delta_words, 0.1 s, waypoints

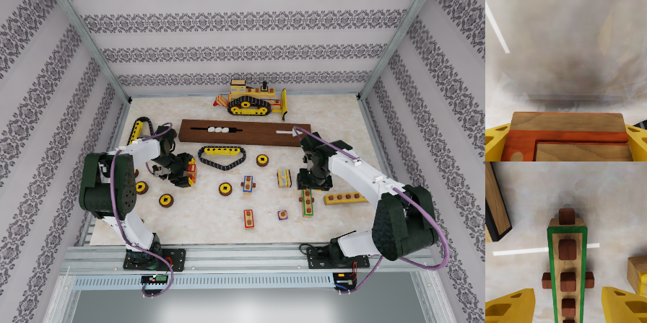R 231 776 329, 0 100 1, 100 0 -5, 46. L -212 821 404, 44 90 0, 3 -2 100, 63. Camera 848, -1 87 49, 100 1 0

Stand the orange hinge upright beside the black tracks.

R right 1 near 1 tipaway 0 close 1 L down 7 near 5 tipnear 1 close 41
